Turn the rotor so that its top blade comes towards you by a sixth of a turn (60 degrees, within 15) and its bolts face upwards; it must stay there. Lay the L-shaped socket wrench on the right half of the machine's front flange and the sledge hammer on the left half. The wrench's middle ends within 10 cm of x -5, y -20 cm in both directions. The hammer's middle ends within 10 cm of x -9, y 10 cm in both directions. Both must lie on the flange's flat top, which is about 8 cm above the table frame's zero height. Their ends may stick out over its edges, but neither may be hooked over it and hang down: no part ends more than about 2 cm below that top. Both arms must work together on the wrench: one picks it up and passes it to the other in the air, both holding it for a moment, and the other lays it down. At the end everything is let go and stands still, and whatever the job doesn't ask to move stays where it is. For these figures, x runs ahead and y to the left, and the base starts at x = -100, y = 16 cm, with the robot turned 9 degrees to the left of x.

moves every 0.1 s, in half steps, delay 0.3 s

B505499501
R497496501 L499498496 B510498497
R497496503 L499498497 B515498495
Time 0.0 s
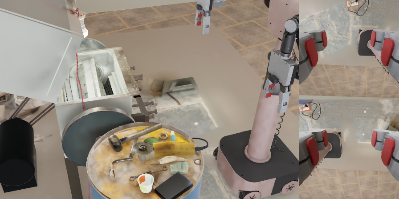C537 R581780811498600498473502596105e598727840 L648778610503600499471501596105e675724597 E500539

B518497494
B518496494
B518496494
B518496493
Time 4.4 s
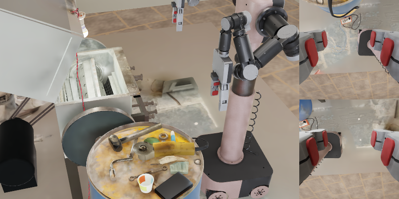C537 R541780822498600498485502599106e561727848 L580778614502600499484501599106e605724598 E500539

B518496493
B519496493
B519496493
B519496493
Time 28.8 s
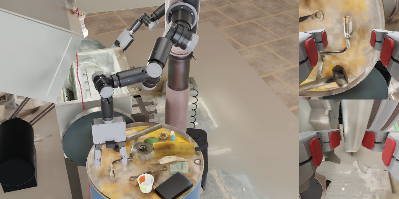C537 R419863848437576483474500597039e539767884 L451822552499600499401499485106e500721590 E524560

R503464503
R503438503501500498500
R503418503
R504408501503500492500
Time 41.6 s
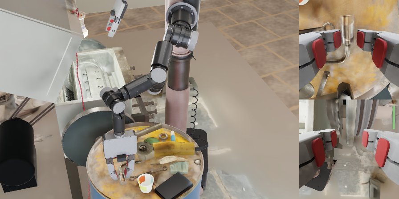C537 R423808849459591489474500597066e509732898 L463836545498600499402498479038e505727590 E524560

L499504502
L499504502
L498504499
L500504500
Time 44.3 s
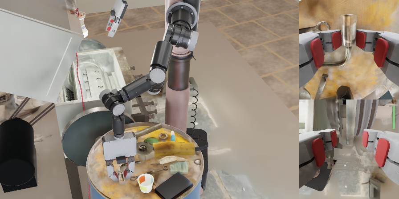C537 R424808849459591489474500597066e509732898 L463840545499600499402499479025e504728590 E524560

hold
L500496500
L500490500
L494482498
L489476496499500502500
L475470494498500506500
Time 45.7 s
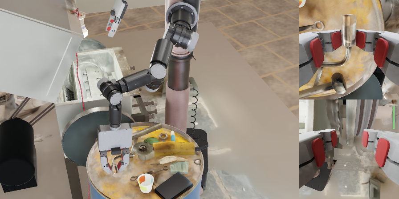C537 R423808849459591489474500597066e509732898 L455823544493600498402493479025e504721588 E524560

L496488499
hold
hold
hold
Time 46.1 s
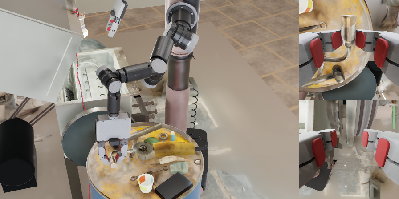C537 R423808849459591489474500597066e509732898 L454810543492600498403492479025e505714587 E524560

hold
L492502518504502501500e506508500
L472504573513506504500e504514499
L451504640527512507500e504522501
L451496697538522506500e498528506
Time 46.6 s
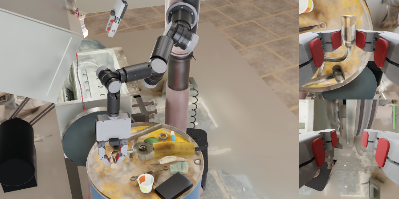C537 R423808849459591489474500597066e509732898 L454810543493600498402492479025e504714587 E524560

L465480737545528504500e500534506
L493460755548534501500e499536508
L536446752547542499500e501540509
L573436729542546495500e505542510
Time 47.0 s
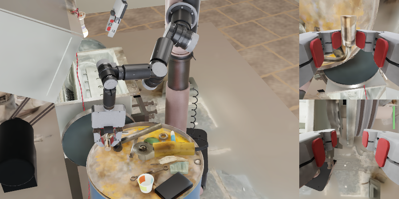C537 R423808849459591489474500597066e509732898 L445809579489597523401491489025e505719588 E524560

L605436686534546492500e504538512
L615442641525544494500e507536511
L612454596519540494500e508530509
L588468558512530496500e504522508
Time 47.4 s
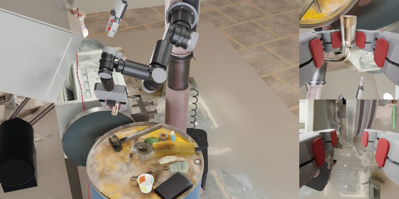C537 R424808850459591489474500597066e509732898 L455796631505583555402493519025e505728590 E524560

L551484529505516497500e505514504
L518496508502506501500e502504501
hold
hold
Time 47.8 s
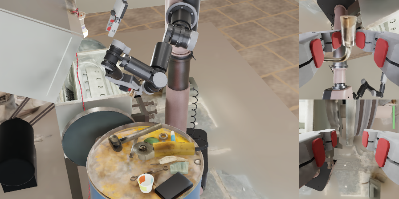C537 R424808850459591489475500597066e510732898 L477788650524576561410494543025e506733592 E524560

hold
hold
L497502510503500499500e497504503
L488506536509496497500e492516510
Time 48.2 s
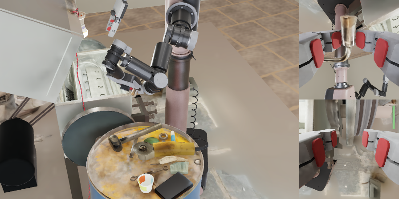C537 R424808850459591489475500597066e510732898 L478787651525575561411493544025e506734593 E524560

L475514570518490491500e491534520
L465520600525484487500e485550533
L462520628531482483500e484564547
L457520650535482478500e480570561
L457520669536482474500e480572573
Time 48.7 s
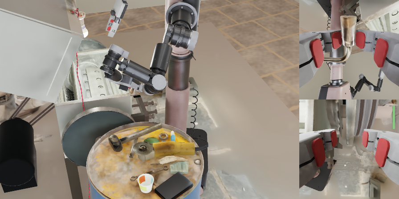C537 R424808849459591489474500597066e509732898 L474790662524568569408493539025e505740596 E524560

L462516683535482472500e484572585
L472510693534484469500e487570597
L482506699532486468500e491562604
L494498702528490467500e493550609
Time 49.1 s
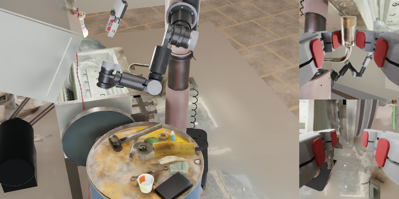C537 R423808849459591489474500597066e509732898 L465794691522547586403500525025e501753607 E524560

L508488699525494470500e494538612
L520480688521496473500e500528608
L525472671516498476500e503518600
L529468647513500481500e503508587
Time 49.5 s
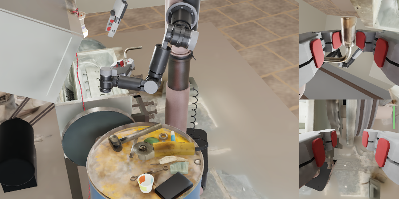C537 R423808849459591489474500597066e509732898 L460796733520520596403519516025e499766630 E524560

L527466621511500487500e504502571
L524472588508502490500e501498553
L515482549504502493500e500496532
L504492518e501500511
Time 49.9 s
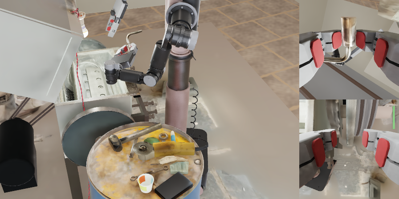C537 R424808849459591489474500597066e509732898 L464790774519503598408535517025e499770652 E524560

hold
hold
hold
hold
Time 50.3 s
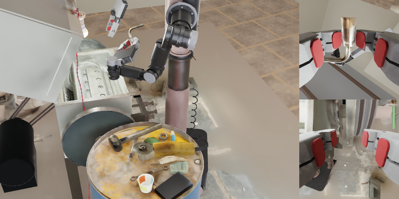C537 R424808850459591489475500597066e510732898 L467787783520500598410538519025e499770659 E524560

R501498498499502497500e495496496
R502498488494508492500e484494491
R504494470487516487500e473490480
R510486451481520481500e461482470
R516474432477522475500e452472461
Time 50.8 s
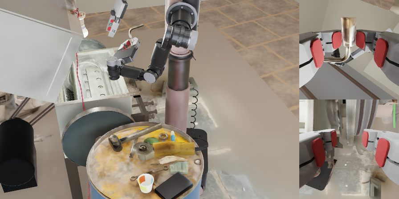C537 R424808849461591489476501597066e508732897 L468787783520500598410539519025e499770659 E524560

R525460411475526468500e444462452
R537442392475524467500e441450443
R551422376474520464500e444440440
R566406368475516460500e448430434
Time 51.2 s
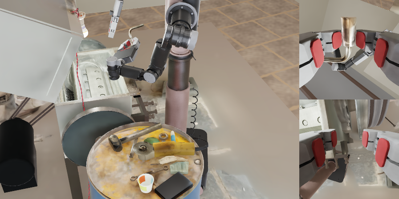C537 R427806840472594482491516598066e502729892 L468787783520500598410539519025e499770659 E524560

R581392369479512462500e457422431
R591386376483508463500e467422432
R595386390487504464500e478422434
R594392407491500470500e488428441
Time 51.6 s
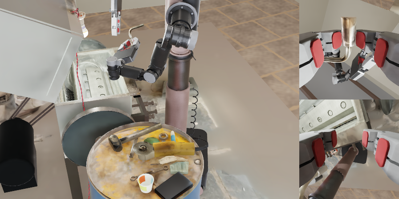C537 R441788811498594466518534592066e489714877 L468787783520500598410539519025e499770659 E524560

R585412429495500475500e495442452
R566434448496498482500e499456464
R539460471497498489500e501474479
R516484490e501488490
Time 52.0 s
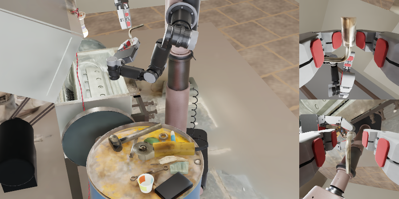C537 R462765789521588458530536588066e484700865 L468787783520500598410539519025e499770659 E524560

R505494497
R503496499
R503498499
hold
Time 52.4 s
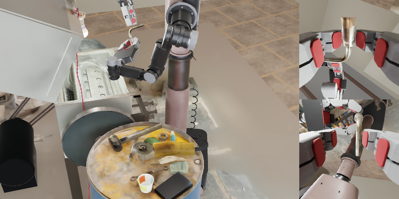C537 R468758784527586456532535588066e484694861 L468787783520500598410539519025e499770659 E524560

R503498499
hold
R503502505
R505504510499498502500
R508510515499496502500
R509514518499496502500
R508512515
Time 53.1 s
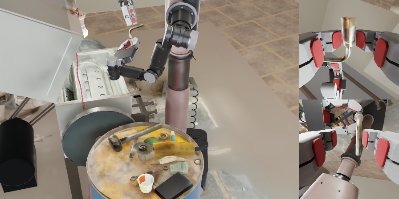C537 R469758784527586456532535588066e484695861 L468787783520500598410539519025e499770659 E524560

R508514507499498502480
R508516501499498502480
R506514502
R504508501
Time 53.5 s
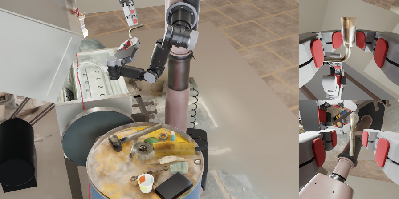C537 R471760787527586457529536589058e485697865 L468787783520500598410539519025e499770659 E524560

R503508497
R504510495
R504510495
R503510497
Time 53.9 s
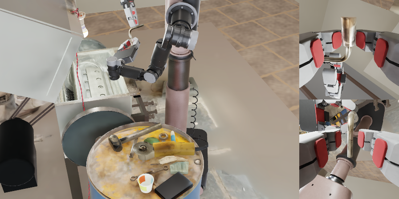C537 R472763787527586457528536589045e485700867 L468787783520500598410539519025e499770659 E524560

R503508497
R501508496e497516495
R501506498e496516494
R504504495
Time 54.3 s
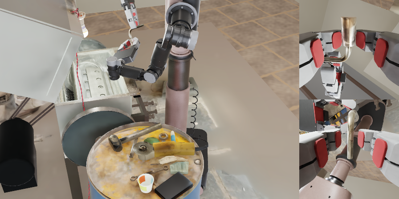C537 R473765786527586456528536589045e485701868 L468787783520500598410539519025e499770659 E524560

R503504497
R501506498
R501506498
R503504499
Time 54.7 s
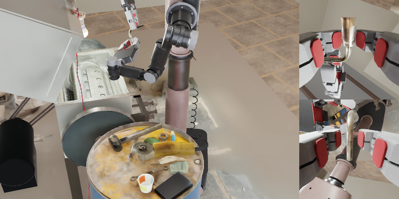C537 R473766786527586456528536589045e484704867 L468787783520500598410539519025e499770659 E524560

R501504498
R501504496
R501504496
R501504498
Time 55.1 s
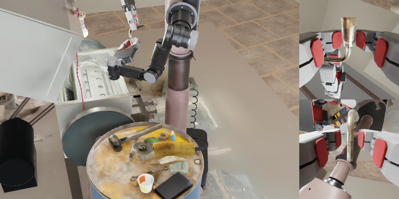C537 R474767785527586456528536589045e484704867 L468787783520500598410539519025e499770659 E524560

R503504499
R503504499
hold
R501504498
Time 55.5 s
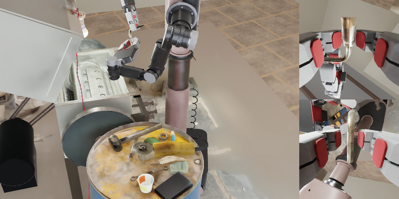C537 R474768785527586456528536589045e484705867 L468787783520500598410539519025e499770659 E524560

R501504498e497512495
hold
hold
hold
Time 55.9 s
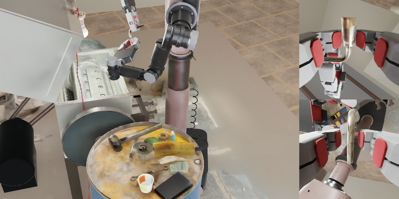C537 R474769784527586456528536589045e484705867 L468787783520500598410539519025e499770659 E524560

hold
R500500500498498499465
R500500500500500500465
hold
R500498500500500500508 L499504497
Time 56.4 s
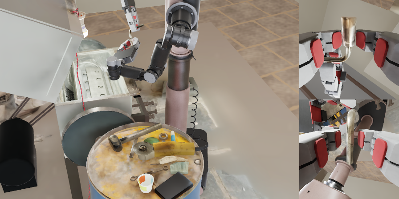C537 R474769784527586457528536589045e484707867 L468787783520500598410539519025e499770659 E524560

hold
R500500500500500500506
hold
R500500500500500500506
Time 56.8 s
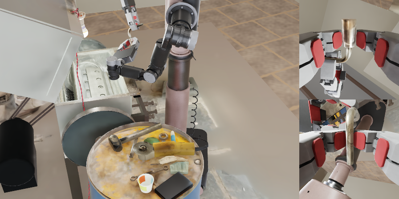C537 R474769785527586457528536589007e484707867 L467787783520500598410539518025e499769659 E524560

hold
R500500500500500500507
hold
R500500500500500500507
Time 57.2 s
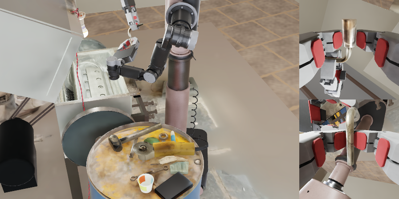C537 R474769785527586457528536589006e484707867 L467787783520500598410539519025e499769659 E524560

hold
R500500500500500500506
hold
R500500500500500500505
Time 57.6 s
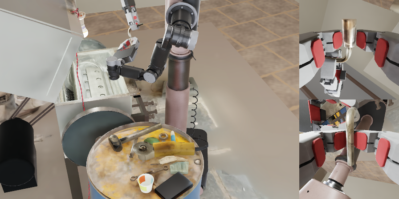C537 R474769785527586457528536589005e484707867 L467787783520499598410539519025e499769659 E524560

R500500500500500500505
hold
R500500500500500500505
hold
